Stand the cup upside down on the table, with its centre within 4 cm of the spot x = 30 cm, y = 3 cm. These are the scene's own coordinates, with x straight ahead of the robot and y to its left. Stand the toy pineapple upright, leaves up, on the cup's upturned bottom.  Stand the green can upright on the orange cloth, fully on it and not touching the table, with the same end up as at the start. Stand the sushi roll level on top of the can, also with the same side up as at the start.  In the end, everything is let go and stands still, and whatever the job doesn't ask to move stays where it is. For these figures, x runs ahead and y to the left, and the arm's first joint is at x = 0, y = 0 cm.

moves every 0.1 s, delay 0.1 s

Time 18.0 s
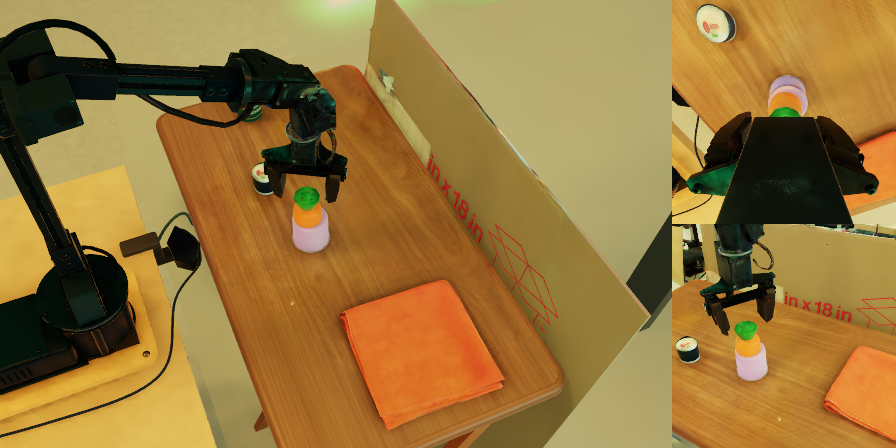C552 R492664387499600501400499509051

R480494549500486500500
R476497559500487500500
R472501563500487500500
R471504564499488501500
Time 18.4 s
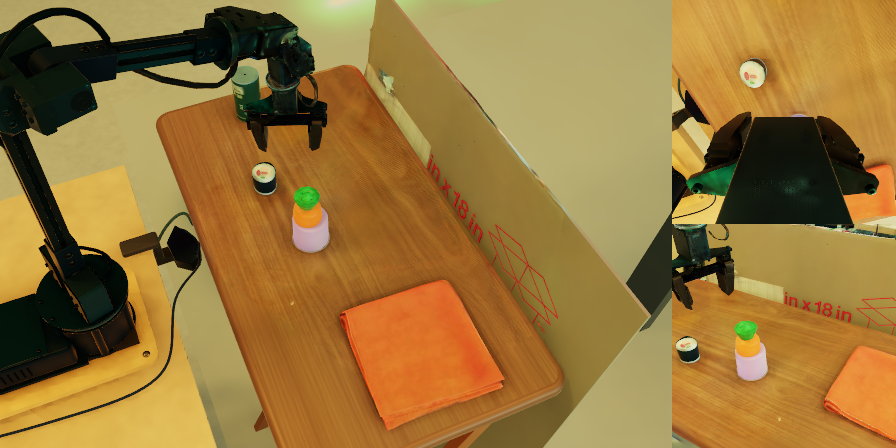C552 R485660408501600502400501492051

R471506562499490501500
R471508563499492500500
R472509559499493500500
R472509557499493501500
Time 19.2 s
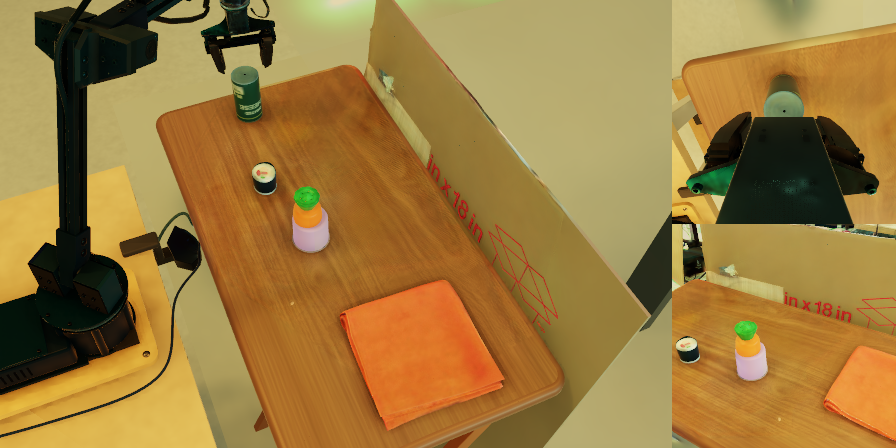C552 R469664445500600502403500475051

hold
hold
hold
R504508497
R507516495
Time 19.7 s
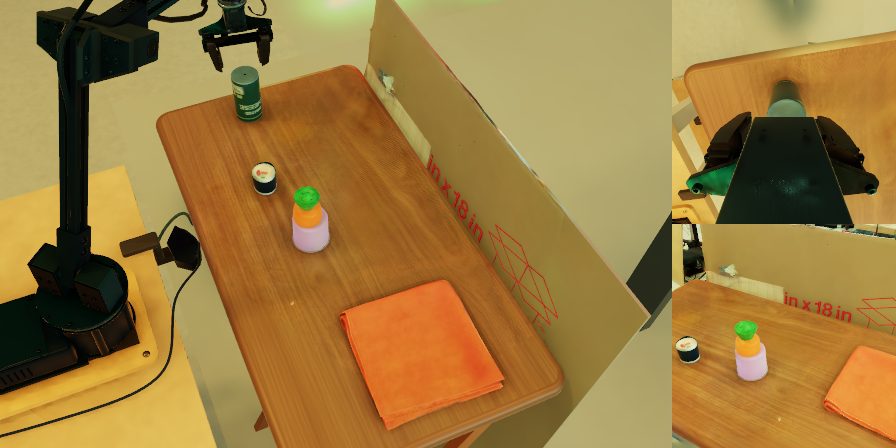C552 R469664446500600502403500475051

R506520495
R503522496
R502519497
R502515498
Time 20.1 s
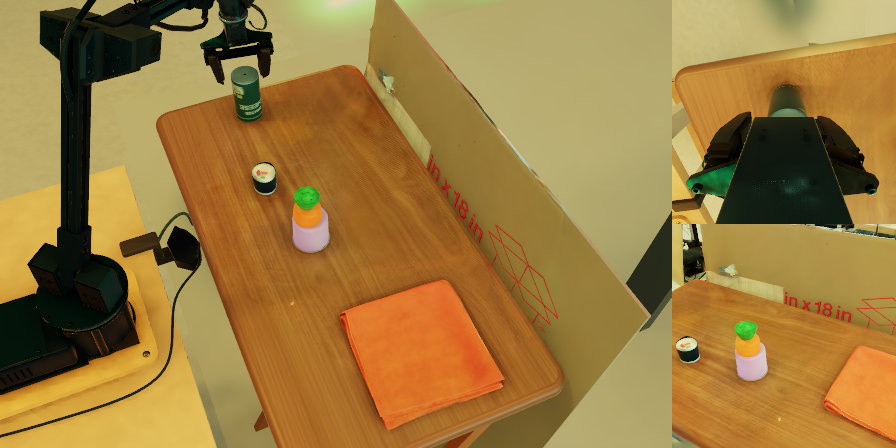C552 R468671445500600502403501474051

R502511498
R502509498
R503505498500501501478
R502503498500501501478
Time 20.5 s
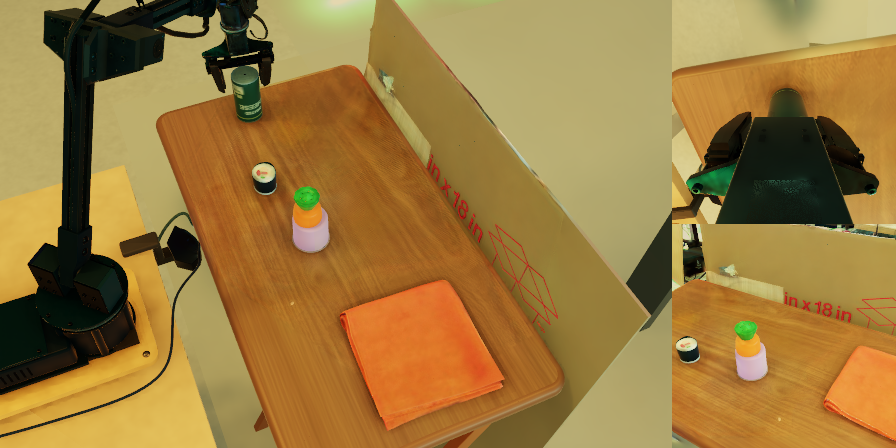C552 R468674445500600502403500474047

R502503498500501500486
R501502499500501500490
R501502498500501500491
R502502498500500500491
R501502499
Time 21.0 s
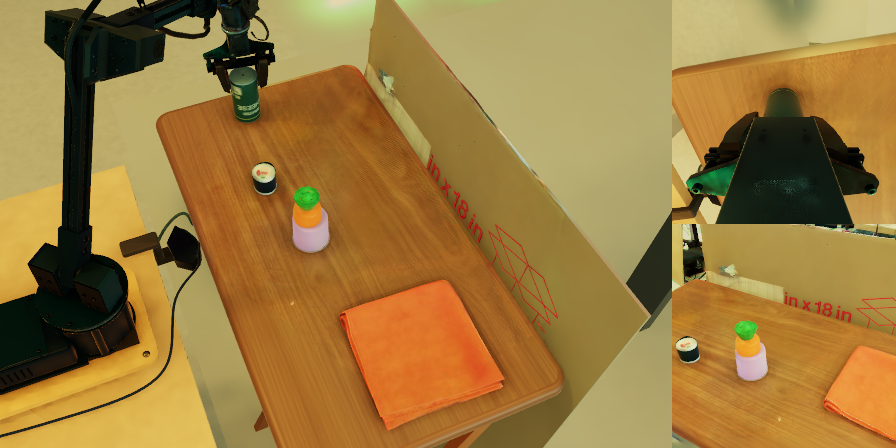C552 R469674445500600502403501475039

R501502499
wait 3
R501489500501501500490
R501477501
R505467493501502500490
R507464485501503501490
R516458470502506500490
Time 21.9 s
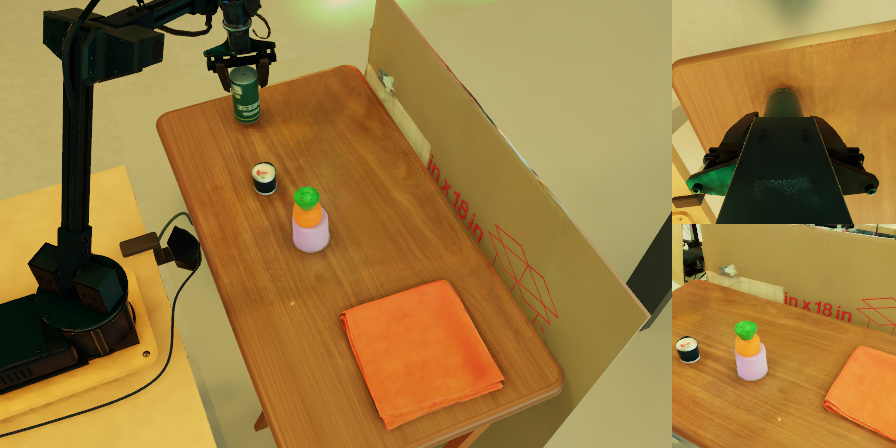C552 R470670442499600499403499477039

R524460456501509500490
R529465446501510500490
R532470443502510500490
R533474441502511500490
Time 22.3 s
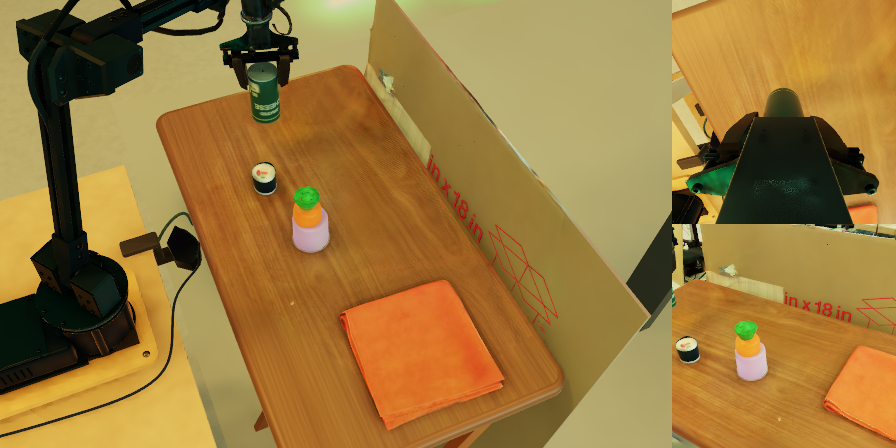C552 R479657426500600500401500487039

R533477441502513500490
R533480440501515500490
R533482439501515500490
R535485439501516500490
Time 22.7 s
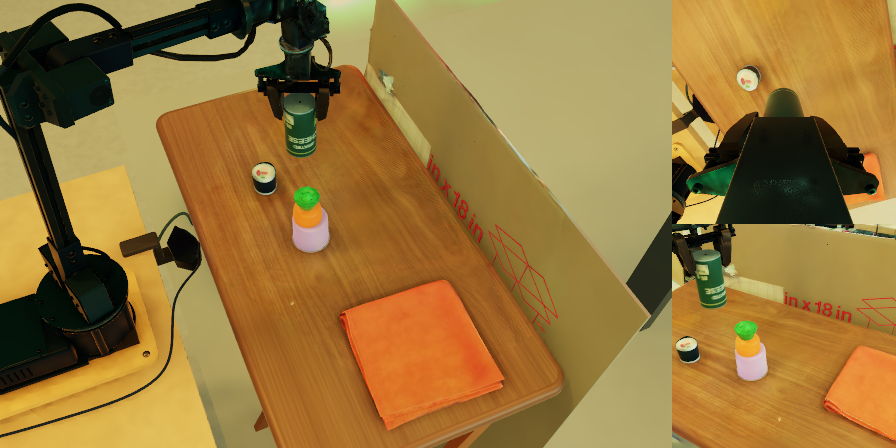C552 R492651403500600500400500502039

R537487439501517499490
R537490439501516499490
R536492438501516499490
R534497438501515500490
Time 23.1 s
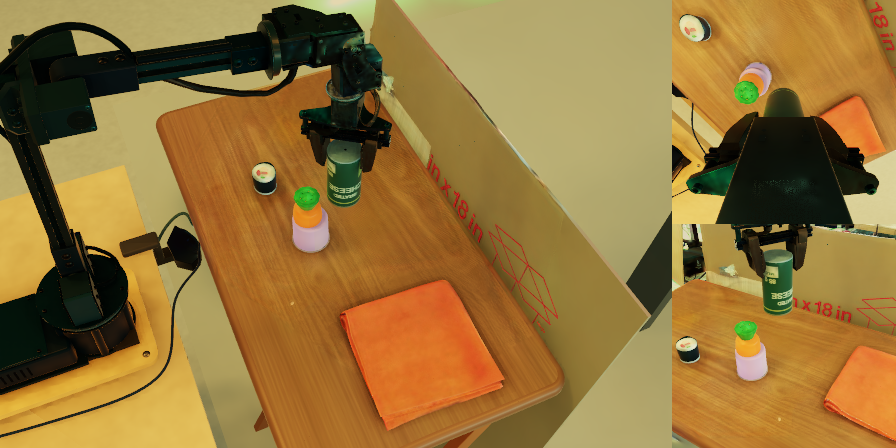C552 R507647376501600500403501524039

R534503438501514501490
R534512440501512499490
R534521442501511498490
R524534455501508500490
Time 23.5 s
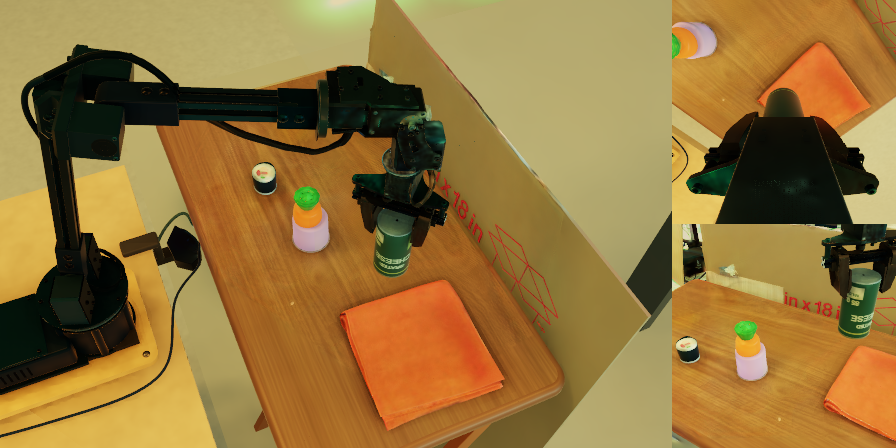C552 R520652354501600500408501539039

R516543466501506502490
R507540482501503502490
R503534492
R501524499
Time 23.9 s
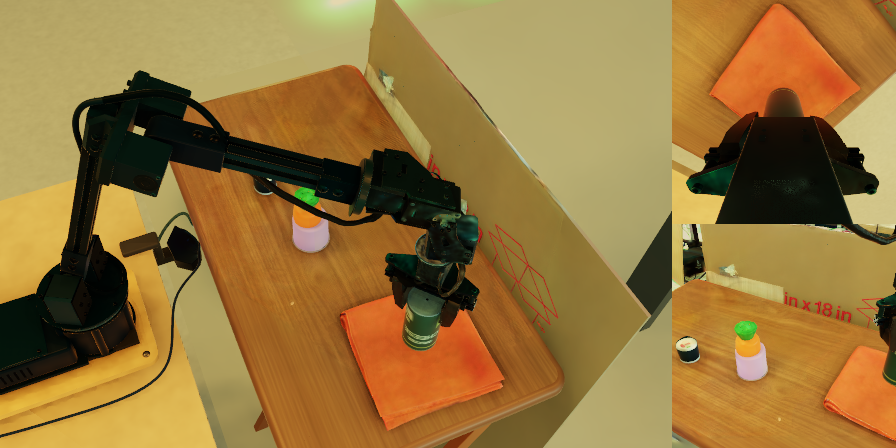C552 R525665344500600500410500544039

R501516502
R500510503
R501507503
R501502503
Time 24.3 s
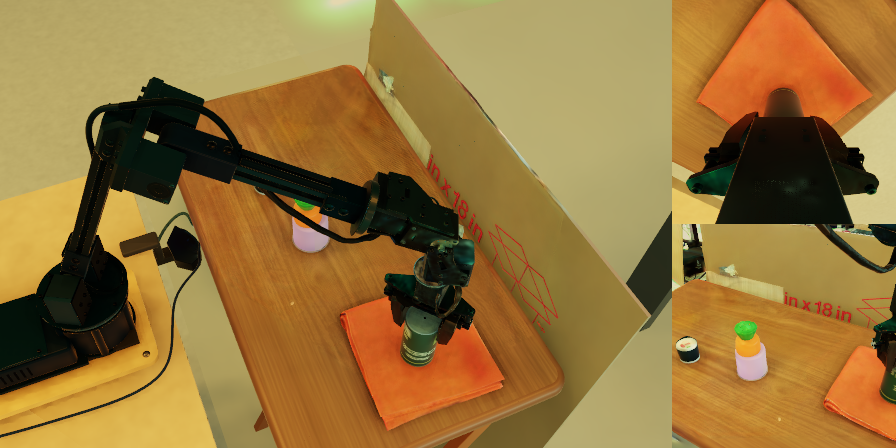C552 R525672343500600500410500544039

R501500503
R501500503
R500500503
R501500503
R501500503
R500500503
R500500502
hold
R500500501500500500514
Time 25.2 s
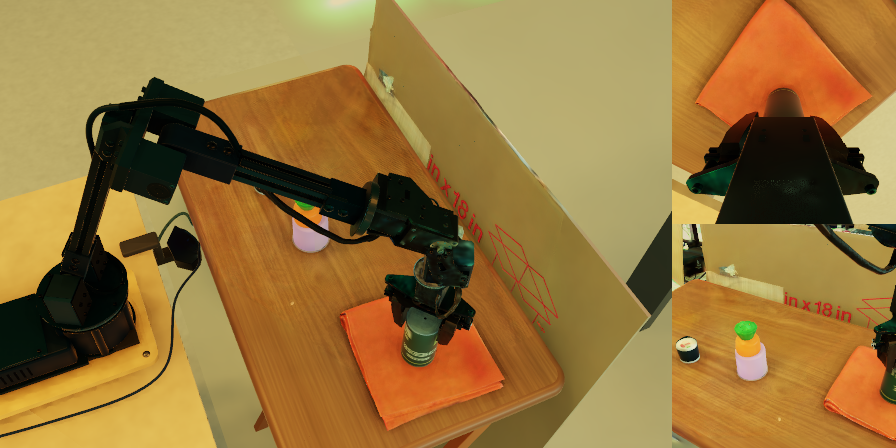C552 R525672343501600501410500544039

R500500501500500500514
R500500500500500500511
R500498500
R500498500
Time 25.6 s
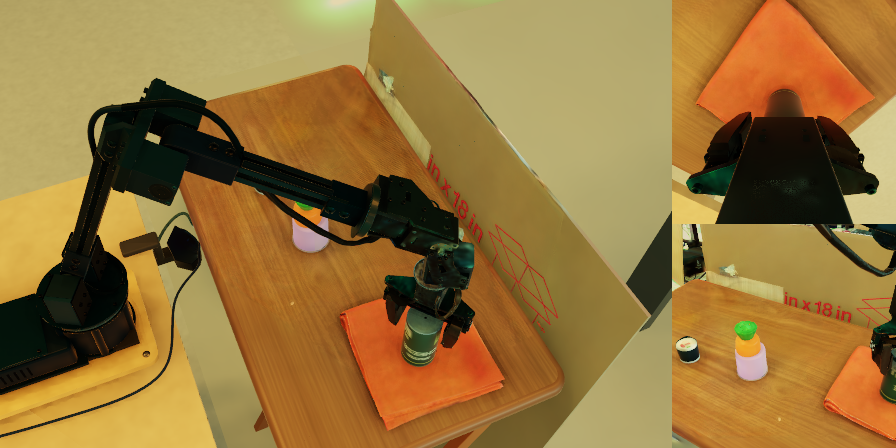C552 R525673344500600501410499544051

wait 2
R501488499500500499500
R503476499500500498500
R502470503
R502466507499499497500
R489472519499496499500
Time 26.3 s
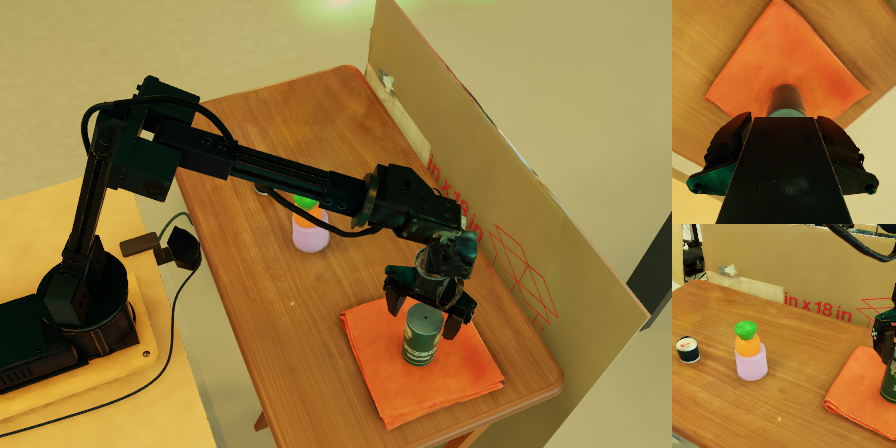C552 R524667344499600501410499544051

R477479527499493501500
R468484542499489500500
R463490552499488498500
R461493557500486498500
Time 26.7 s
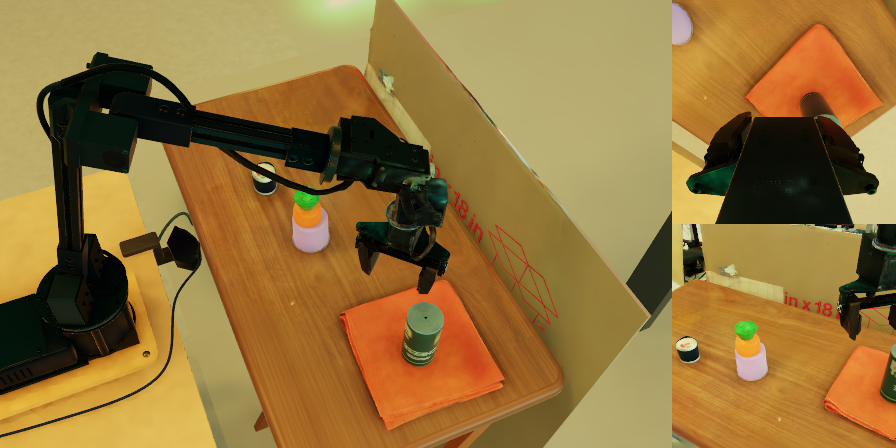C552 R514660358499600502406498534051

R460495558500484498500
R459499557499482498500
R458500557499481499500
R458503557500479499500
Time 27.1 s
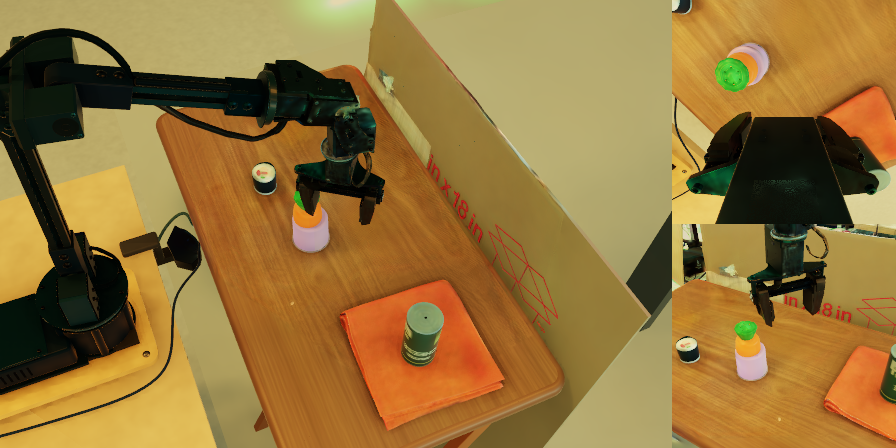C552 R500660376499600502401499517051

R459506557500478498500
R459515555499478500500
R459522554498478501500
R466528542498482500500
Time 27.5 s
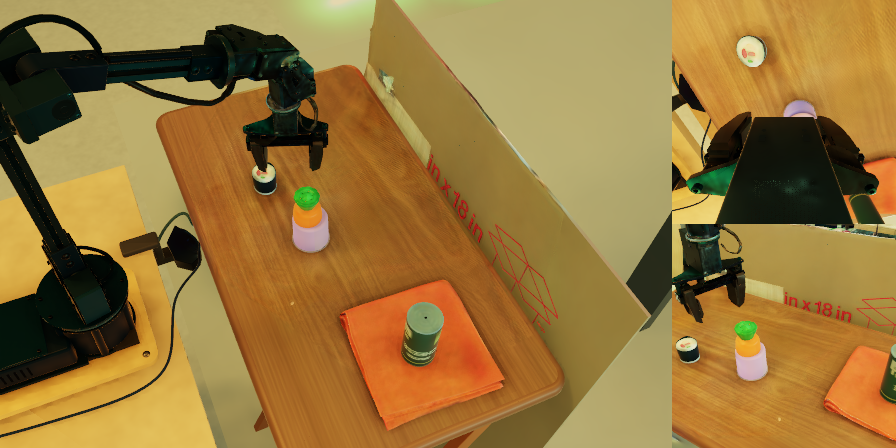C552 R486663398500600503400500491051

R474533530498486500500
R485529515498492501500
R493523506499496500500
R497513501
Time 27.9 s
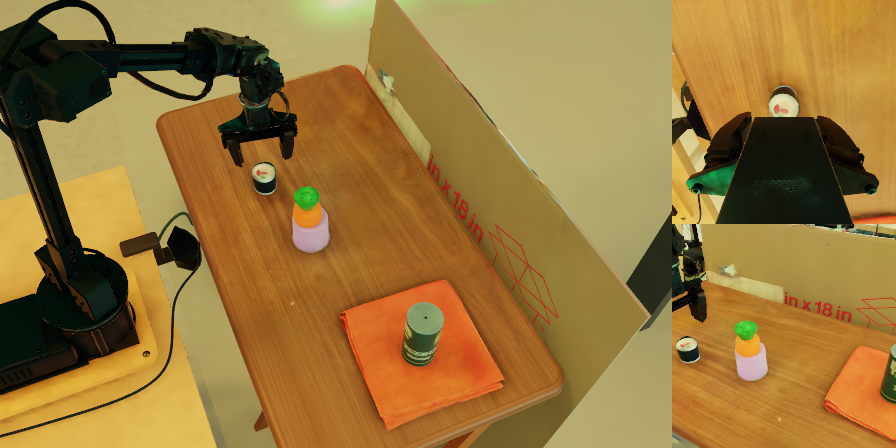C552 R478674408499600502403500476051

R499505500
hold
hold
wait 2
R501506500
